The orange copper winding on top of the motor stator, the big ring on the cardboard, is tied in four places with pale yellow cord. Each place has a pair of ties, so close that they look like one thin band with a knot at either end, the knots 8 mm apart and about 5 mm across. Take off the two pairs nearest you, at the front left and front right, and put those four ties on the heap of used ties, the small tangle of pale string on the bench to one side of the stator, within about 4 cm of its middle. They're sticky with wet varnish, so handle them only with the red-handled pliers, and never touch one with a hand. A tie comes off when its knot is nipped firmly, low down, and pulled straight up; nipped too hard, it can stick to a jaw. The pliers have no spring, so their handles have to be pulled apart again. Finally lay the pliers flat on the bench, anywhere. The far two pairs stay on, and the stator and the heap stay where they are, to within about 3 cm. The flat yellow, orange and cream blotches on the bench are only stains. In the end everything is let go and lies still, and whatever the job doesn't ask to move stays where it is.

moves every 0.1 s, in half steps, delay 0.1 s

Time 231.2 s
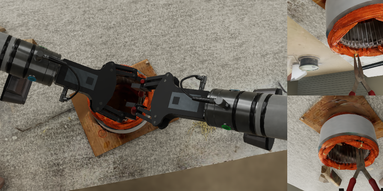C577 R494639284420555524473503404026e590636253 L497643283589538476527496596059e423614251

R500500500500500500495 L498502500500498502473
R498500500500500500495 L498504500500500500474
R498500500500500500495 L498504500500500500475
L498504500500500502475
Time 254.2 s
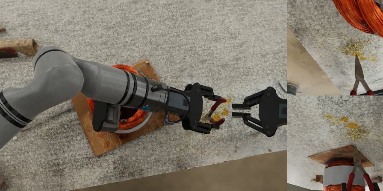C577 R541655280409540510489502401009e606648227 L535663281581559492511498599051e429620252

R498518500500500500526
R496534499500500500526
R492558499498500500517
R490572499496502499500
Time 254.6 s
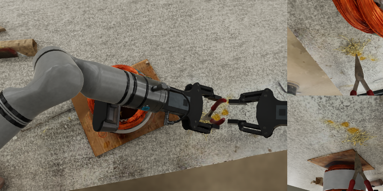C577 R541660280409540511490503401033e605650226 L535663281581559492511498599051e429620252

R480576499494504499500
R472572500
R463556503
R457544504496502501500
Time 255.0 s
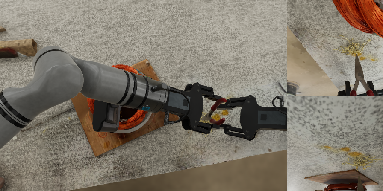C577 R537674281409541511488501401034e600655223 L535663281581559492511498599051e429620252

R465524503
R474514500
R488506500
R494502499
